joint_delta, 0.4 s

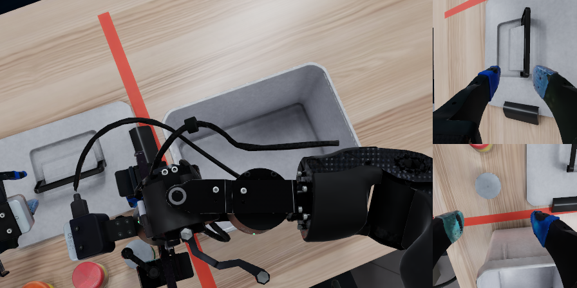R joints 45 16 -72 92 44 14 -78, 235 51 130, 7 27 -96, 99 -11 4, 69. L joints -43 -45 67 49 17 -30 -40, 355 181 96, 35 -64 -69, -88 3 -48, 35. Camera 134 -7 817, 25 -10 -96, -37 -93 0

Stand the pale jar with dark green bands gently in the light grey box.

R486475483470485498513501 L500500505492507503493501
